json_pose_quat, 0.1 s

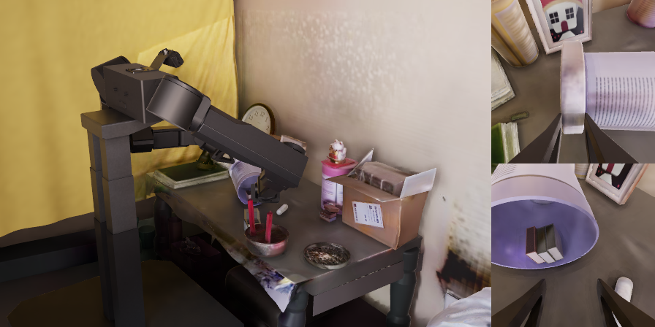R 481 34 60, 50 68 -54, 81 -58 2, 53. L 506 286 125, 70 -32 -64, -42 -91 0, 24. Camera -668 -1435 870, 55 76 -34, 81 -59 0
{"right": {"position": [0.481, 0.034, 0.060], "rotation": [0.212, -0.778, -0.405, -0.431], "gripper": 0.053}, "left": {"position": [0.506, 0.286, 0.125], "rotation": [0.089, 0.885, -0.198, 0.413], "gripper": 0.024}}

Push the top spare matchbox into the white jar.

{"right": {"position": [0.497, -0.002, 0.085], "rotation": [0.163, -0.820, -0.319, -0.446], "gripper": 0.072}, "left": {"rotation": [0.090, 0.884, -0.198, 0.413], "gripper": 0.000}}
